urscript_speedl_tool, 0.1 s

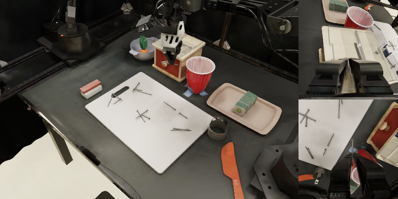R 73 477 648, -2 100 2, 24 -1 97, 2. L 119 495 853, 24 58 -78, -79 -35 -51, 0. Camera 619, 0 71 70, 100 0 0

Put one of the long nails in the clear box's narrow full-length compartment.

speedl(in_tool([0.002, 0.134, -0.054, -0.03, 0.04, 0.37]), a=5) # right
rq_move(255) # right
speedl(in_tool([0.000, 0.000, 0.000, 0.00, 0.00, 0.00]), a=5) # left
rq_move(255) # left
